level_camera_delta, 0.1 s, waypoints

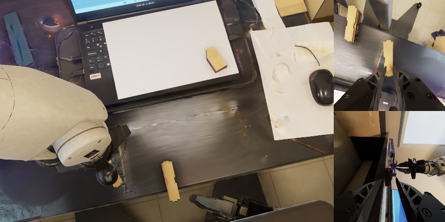R 61 804 62, -95 0 31, 0 -100 0, 40. L -135 751 143, 0 100 1, -85 0 -52, 20. Camera 817, 0 95 32, 100 0 0

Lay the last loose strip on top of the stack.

R500500500499499499501 L518500497500502500493
